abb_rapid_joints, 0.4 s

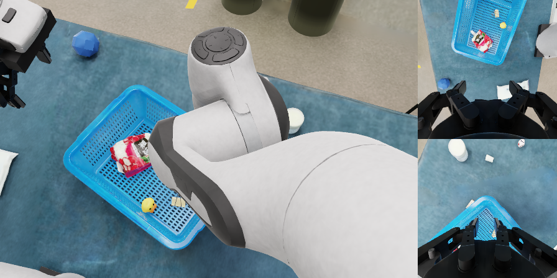R joints 15 -2 23 -140 -4 138 53, 384 34 185, 3 -5 -100, -84 -54 0, 31. L joints 7 -40 11 -150 7 113 58, 331 366 337, 4 1 -100, -100 0 -4, 85. Camera 80 -39 892, 40 14 -91, 32 -95 0
T_ROB_R: MoveAbsJ [14.9,-2.1,22.7,-140.0,-3.7,137.9,53.1], vmax, fine, tool0;
T_ROB_R: g_MoveTo 31.5;
T_ROB_L: MoveAbsJ [7.1,-39.9,10.7,-150.2,7.3,113.0,57.8], vmax, fine, tool0;
T_ROB_L: g_MoveTo 84.9;

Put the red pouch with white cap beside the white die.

T_ROB_R: MoveAbsJ [23.0,23.6,23.0,-118.6,-19.4,138.8,59.1], vmax, fine, tool0;
T_ROB_R: g_MoveTo 31.6;
T_ROB_L: MoveAbsJ [7.8,-37.7,12.2,-148.4,8.6,112.1,60.1], vmax, fine, tool0;
